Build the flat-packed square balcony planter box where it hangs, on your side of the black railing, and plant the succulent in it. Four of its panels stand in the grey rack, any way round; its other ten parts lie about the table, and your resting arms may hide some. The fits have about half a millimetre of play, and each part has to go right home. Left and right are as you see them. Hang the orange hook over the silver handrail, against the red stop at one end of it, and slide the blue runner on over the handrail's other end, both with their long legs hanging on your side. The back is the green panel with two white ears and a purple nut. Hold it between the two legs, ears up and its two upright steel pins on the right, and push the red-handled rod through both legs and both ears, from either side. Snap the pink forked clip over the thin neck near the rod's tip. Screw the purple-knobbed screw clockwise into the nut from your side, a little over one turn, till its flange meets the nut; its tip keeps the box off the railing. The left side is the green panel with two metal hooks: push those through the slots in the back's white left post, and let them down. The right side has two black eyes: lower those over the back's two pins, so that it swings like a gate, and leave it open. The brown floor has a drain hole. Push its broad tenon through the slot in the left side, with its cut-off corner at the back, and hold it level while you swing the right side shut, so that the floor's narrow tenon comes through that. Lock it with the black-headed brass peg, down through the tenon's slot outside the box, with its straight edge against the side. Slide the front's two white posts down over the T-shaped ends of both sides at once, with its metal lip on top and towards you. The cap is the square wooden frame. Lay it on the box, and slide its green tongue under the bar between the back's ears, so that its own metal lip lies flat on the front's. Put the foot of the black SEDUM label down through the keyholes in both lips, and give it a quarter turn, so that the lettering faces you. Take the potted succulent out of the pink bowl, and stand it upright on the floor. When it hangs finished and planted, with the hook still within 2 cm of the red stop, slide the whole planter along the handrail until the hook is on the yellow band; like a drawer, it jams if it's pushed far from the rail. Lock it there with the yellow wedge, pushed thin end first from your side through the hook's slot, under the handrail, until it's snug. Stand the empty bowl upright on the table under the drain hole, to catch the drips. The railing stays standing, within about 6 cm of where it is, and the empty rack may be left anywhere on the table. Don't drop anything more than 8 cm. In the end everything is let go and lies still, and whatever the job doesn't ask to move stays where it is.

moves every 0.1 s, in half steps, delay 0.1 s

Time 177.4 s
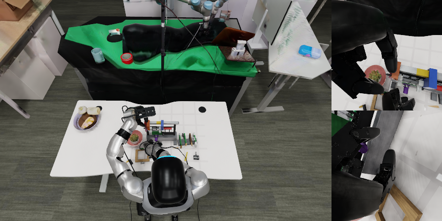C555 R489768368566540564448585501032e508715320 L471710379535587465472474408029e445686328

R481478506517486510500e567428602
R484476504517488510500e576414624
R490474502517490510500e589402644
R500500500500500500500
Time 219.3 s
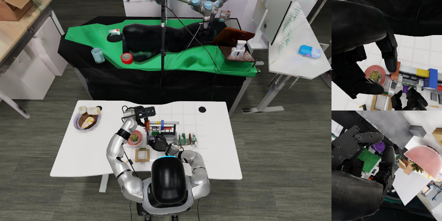C555 R484761373478565573405470498016e537719331 L471710379535587465472475408030e445686328

hold
hold
hold
R501502498500502500520
R501502498500500500520
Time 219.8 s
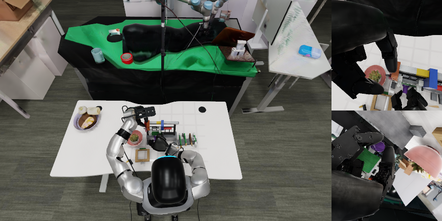C555 R484761373478565573405469499016e537719331 L471710379535587465472475408030e445686328

R502500500500500500517
R500500500500500500511
R500500500500500500509
R500500500500500500507
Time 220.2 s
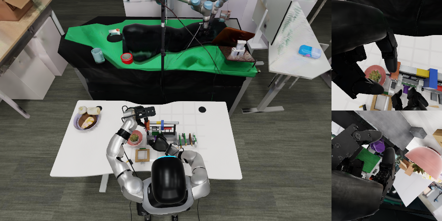C555 R484761374479565573405469500023e537720331 L471710379535587465472475408030e445686328

R500500498500500500506
R500500500500500500506
R498500500500500500506
R500500500500500500505
R500500500500500500505
R498500499500498500505
R500500500500500500505
R500498500501500487505
R500496502501500477505
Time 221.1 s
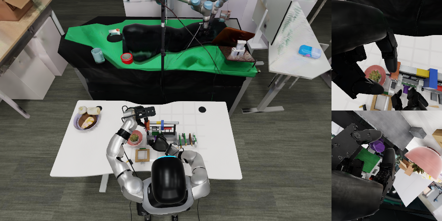C555 R484761374480565573405470500025e537719332 L471710379535587465472475408030e445686328

R500496500501498471505
R499500496501498469505
R499500496501498469505
R500500498501498469505
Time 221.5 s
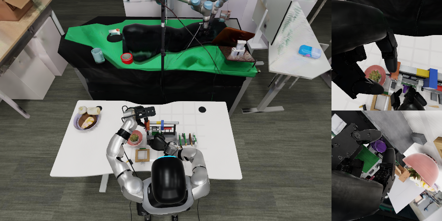C555 R484761374491568573401486501025e537716334 L471710379535587465472475408030e445686328

R502500500501498479505
R502502500502500489505
R500502498501498496505
R500498500501498498505
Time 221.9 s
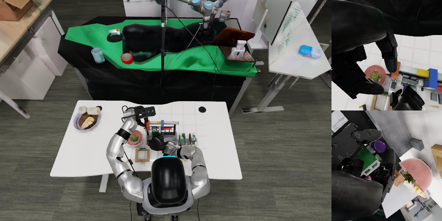C555 R484761374499569572400497501025e537713336 L471710379535587465472475408030e445686328

R500498500504498499505
R498496500504498499505
R501496504502500500505
R500498502500500500505
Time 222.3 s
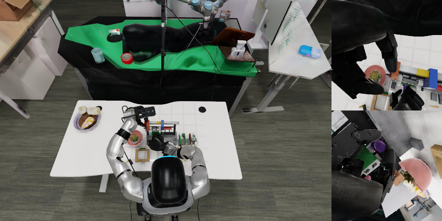C555 R484761374498568573400497500025e537713336 L471710379535587465472475408030e445686328

R500498500500500500505
R500498502500500500473
R500498502500500500473
R500500502500500500484
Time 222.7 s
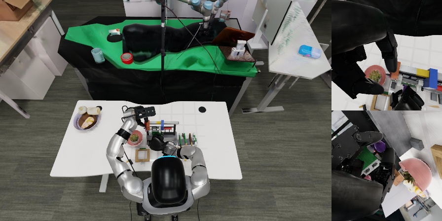C555 R484761374498568573400498500018e537713336 L471710379535587465472475408030e445686328

R500500500500500500488
R500500500500500500488
R500500500500500500488
R500502500500500510490
R500502502501500522490
R502502500500500529490
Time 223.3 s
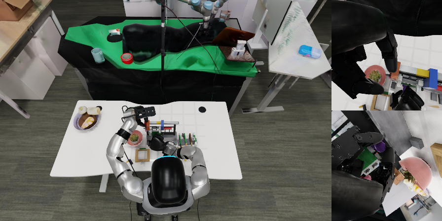C555 R484761373495568573400494499016e537714335 L471710379535587465472475408030e445686328

R502504500499502529490
R500502498497502531490
R500502502497502531490
R500500500497500521490
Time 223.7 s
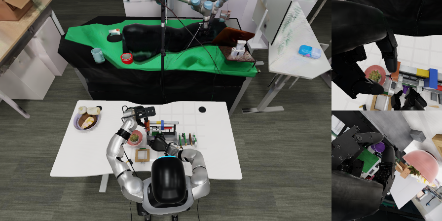C555 R484761373483566573403476499016e538718333 L471710379535587465472475408030e445686328

R502502501498502511490
hold
hold
hold
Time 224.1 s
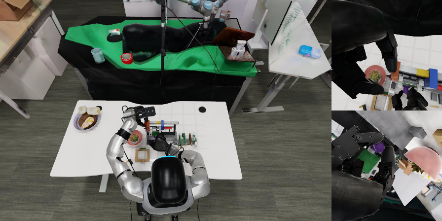C555 R484761374479565573404471498015e537719331 L471710379535587465472475408030e445686328

hold
R500502500498502500521
R500500500500502500521
R500500500500500500517
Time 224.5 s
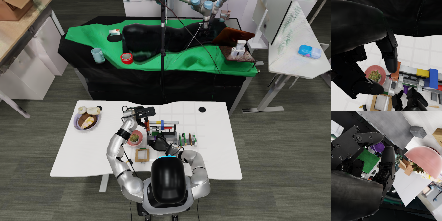C555 R484761374479565573405470499017e537719331 L471710379535587465472475408030e445686328

R500502500500500498511
R500502498498500499509
R500502498498500499507
R500500498500498500506
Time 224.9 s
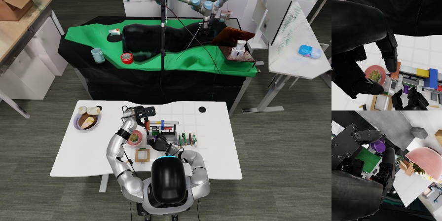C555 R484761374480565573405470500024e537719331 L471710379535587465472475408030e445686328

R500500500500498500506
R500500500500500500506
R500500500500500500505
R500500502502500500505
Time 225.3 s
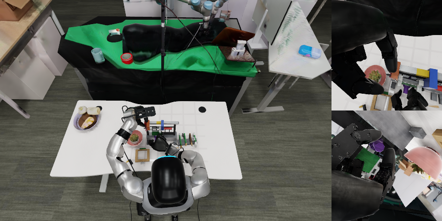C555 R484761374479565573405470500025e537719331 L471710379535587465472475408030e445686328

R500500502502500500505
R500500500500500500505
R500500498500500500505
R498500499500500500505
R500500498500500500505
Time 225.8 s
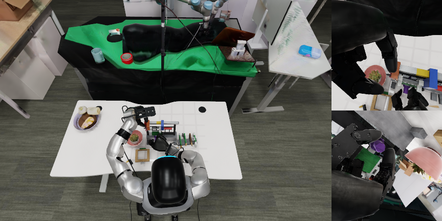C555 R484761374480565573405470500025e537719331 L471710379535587465472475408030e445686328

R500500500500500500505
R500500475498500500505
R504500456498500500505
R503500458500498502505
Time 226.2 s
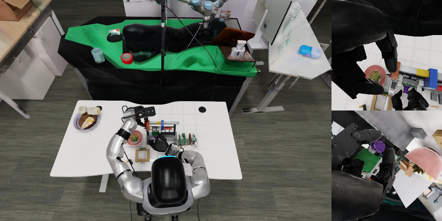C555 R485761372480566573405470501025e539719331 L471710379535587465472475408030e445686328

R513494475500496498505
R526488490496496493505
R529486493494494491505
R516486490495492495505
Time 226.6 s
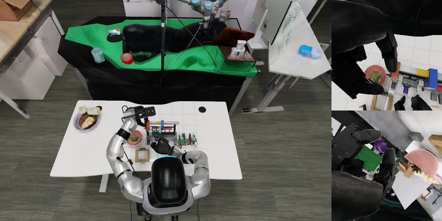C555 R490760369482568571404473501025e545717332 L471710379535587465472475408030e445686328

R512492491497494497505
R513494493497496497505
R511492495499496496505
R512490497499496496505
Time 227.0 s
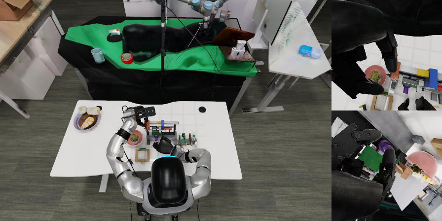C555 R492759368483570569403475500025e548714333 L471710379535587465472475408030e445686328

R511490495497496497505
R509492496498496499505
R503496495500496498505
R500496498500498500505
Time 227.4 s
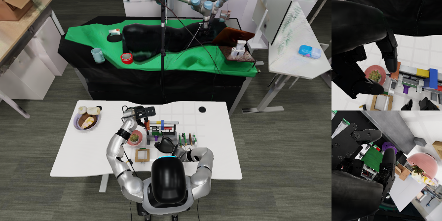C555 R495758368483571568403478500025e550712334 L471710379535587465472475408030e445686328

R498496500502498500505
R498496500502498501505
R498496500502498501505
R498496500502498501505
R498496500502498500505
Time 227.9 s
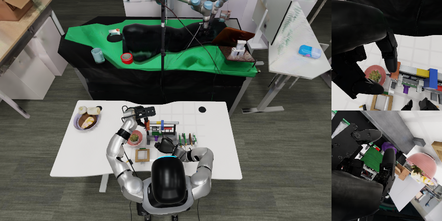C555 R495758367483571568402478499025e551712334 L471710379535587465472475408030e445686328

R500496500500500500505
R500498500500500500505
R530494503494498493489
R559490507491494486489
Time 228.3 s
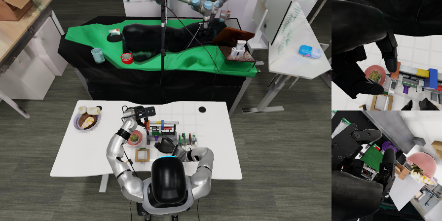C555 R495757368483571568402478498025e552711334 L471710379535587465472475408030e445686328

R575492503485490481493
R548500493485492487500
R550510493485492487500
R559514499484492483500
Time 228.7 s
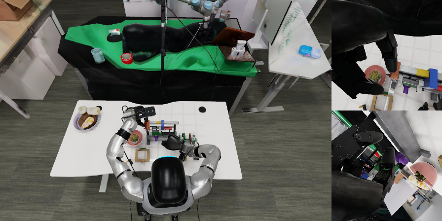C555 R506755369487576564401488495020e559704334 L471710379535587465472475408030e445686328

R571514504485494481500
R560514502486496485500
R550516503489498488500
R542516503489500490500
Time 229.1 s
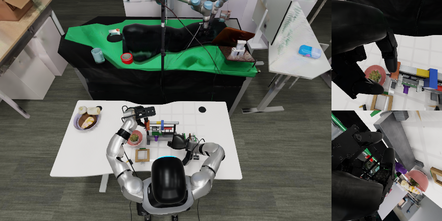C555 R516757369491582557401496490019e562700334 L471710379535587465472475408030e445686328

R538514506492500492500
R534510504494502493500
R528508506497502495500
R526508504497502495500
